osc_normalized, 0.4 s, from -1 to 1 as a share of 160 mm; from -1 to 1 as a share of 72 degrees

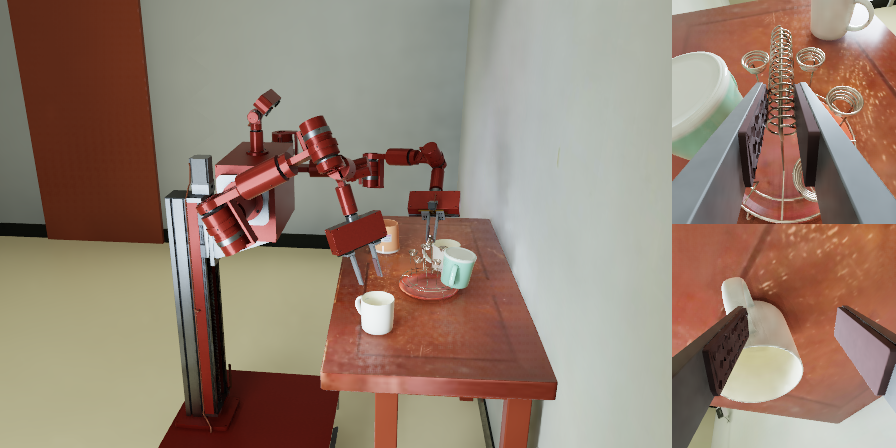R 408 -195 121, 30 -11 -95, 79 59 19, 55. L 583 28 159, -8 -82 -56, -98 16 -8, 15. Base. Head 0 42. Camera 495 -1776 854, -11 93 -34, 99 11 0

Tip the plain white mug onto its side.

[-0.260, -0.098, -0.134, -0.236, -0.002, 0.107, -0.17, 0.000, 0.000, 0.000, 0.000, 0.000, 0.000, 1.00, 0.000, 0.000, 0.000, 0.000, 0.000]
